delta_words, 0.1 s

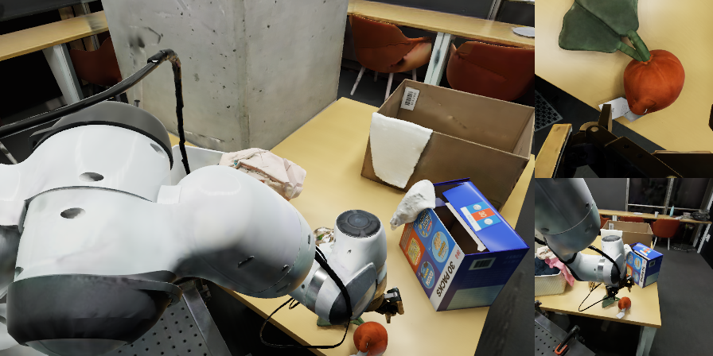R 218 749 436, 22 97 8, 98 -22 -2, 89. Camera 870, 0 62 78, 100 0 0

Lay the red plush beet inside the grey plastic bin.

R right 17 down 41 away 5 tipaway 1 tipright 1 open 1
